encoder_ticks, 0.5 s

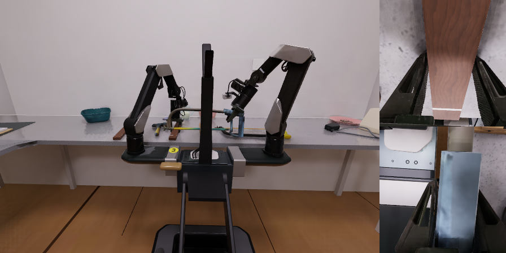R joints 48 75 -31 16 19 -39, 98 -132 144, -3 56 -83, 100 3 -1, 25. L joints -30 121 -66 33 2 -29, 270 169 17, -8 0 -100, -3 -100 1, 42. Camera -787 40 389, 95 3 -31, 4 -100 0
2590,2904,1698,2234,2260,1600,25,1701,3429,1299,2425,2070,1714,42

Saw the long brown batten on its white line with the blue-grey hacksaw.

2590,2904,1698,2234,2260,1600,0,1661,3406,1299,2452,2070,1675,0
